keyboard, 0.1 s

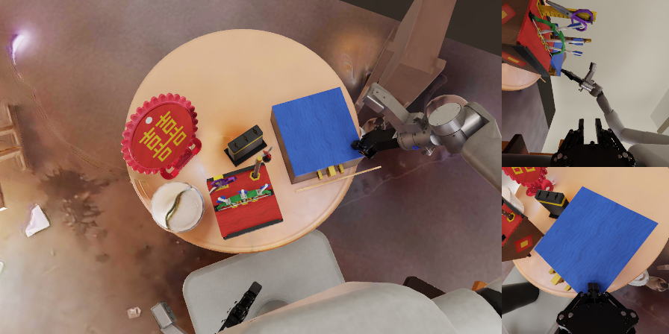R 257 1059 311, -57 82 9, 54 28 79, 0. L 10 921 -23, 57 1 82, -8 -100 6, 20. Camera 1176, 0 97 24, 100 0 0

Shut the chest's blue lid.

R> r2
